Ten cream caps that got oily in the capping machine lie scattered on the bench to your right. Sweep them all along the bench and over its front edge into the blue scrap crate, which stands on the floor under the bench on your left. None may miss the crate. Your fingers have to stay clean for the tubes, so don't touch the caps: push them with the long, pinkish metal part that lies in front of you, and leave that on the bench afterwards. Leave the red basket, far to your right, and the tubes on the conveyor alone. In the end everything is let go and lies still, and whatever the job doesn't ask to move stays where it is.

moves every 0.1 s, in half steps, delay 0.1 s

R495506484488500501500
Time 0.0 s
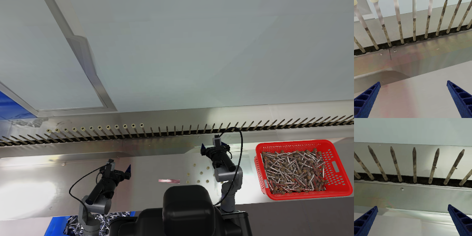C563 R554777352484558580598502518104e569772250 L422776320517555582598500480103e410752201

R490514468476500499500
R486512461470500498500e535484554
R483514458465498498500e543480560
R485516454463496497500
R483516455464498500500
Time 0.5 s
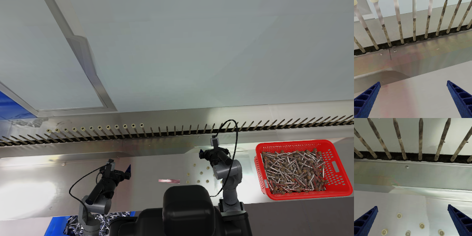C563 R550782341483578560598508517104e578766260 L422776320517555582598500480103e410752201

R491520453462496494500
R489522452462496494500e591412564
R490520454464496495500
R488520453463496497500
R493512474479498498500e523456530
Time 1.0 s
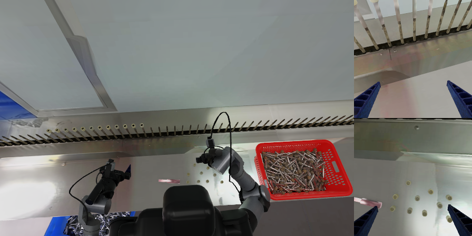C563 R546787328483594529598512517104e598750274 L422776320517555582598500480103e410752201

R497508480483498498500e515466523
R492512471478498500500
R494512472477498497500
R495506484487498498500e509474518
R496504487489500499500e515468514
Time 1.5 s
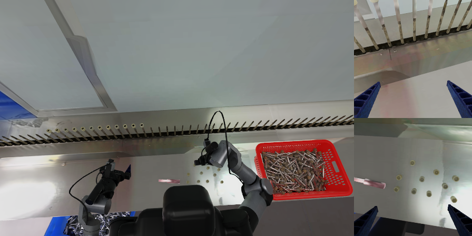C563 R544789322484598513598514516104e599744280 L422776320517555582598500480103e410752201

R498506486489500499500
R496506487489498499500
R496506487489498499500
R497504489491498500500e513468514
R497504489491498500500e520458513
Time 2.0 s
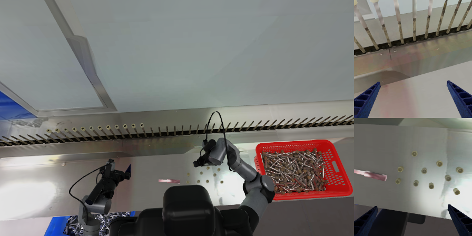C563 R543791319484599504597516516104e600740283 L422776320517555582598500480103e410752201

R502504492492500498500
R498506490494500499500
R500502496
Re507484504
Re507482504
